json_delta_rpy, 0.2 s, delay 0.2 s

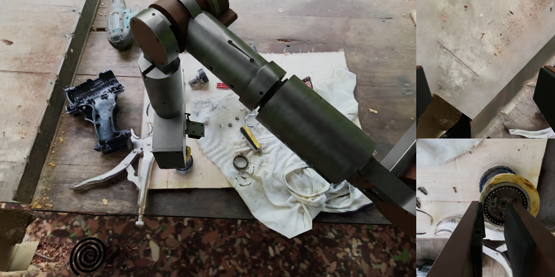R 435 28 104, 0 1 -100, -100 0 0, 14. L 459 443 165, 28 0 -96, 62 -77 18, 72. Camera 226 -21 599, 40 -3 -91, -4 -100 2

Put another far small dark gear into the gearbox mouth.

{"right": {"position": {"x": 0.1, "y": -0.3, "z": 7.2}, "grip": 0.33}}
